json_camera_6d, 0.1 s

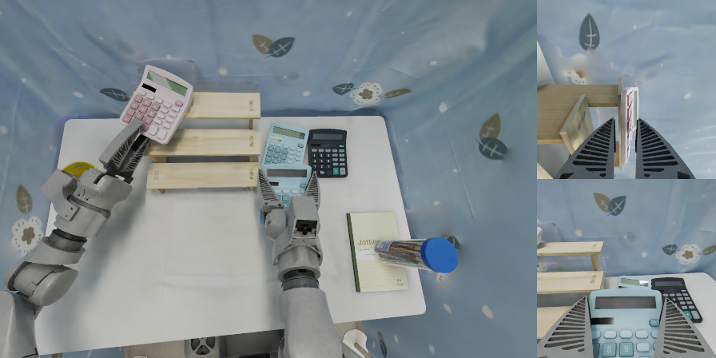R 43 -8 539, -3 -69 73, 100 5 8, 117. L -282 -107 508, 43 -87 24, 6 -24 -97, 34. Camera 663, 8 -28 -96
{"right": {"position": [0.043, -0.008, 0.539], "rotation": [0.093, -0.725, -0.682, 0.995, 0.049, 0.084], "gripper": 0.117}, "left": {"position": [-0.282, -0.107, 0.508], "rotation": [-0.901, -0.430, 0.050, 0.059, -0.238, -0.970], "gripper": 0.034}}

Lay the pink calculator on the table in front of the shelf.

{"right": {"position": [0.024, 0.004, 0.523], "rotation": [0.059, -0.720, -0.692, 0.996, -0.005, 0.091], "gripper": 0.106}, "left": {"position": [-0.275, -0.116, 0.513], "rotation": [-0.903, -0.427, 0.058, 0.052, -0.240, -0.969], "gripper": 0.035}}
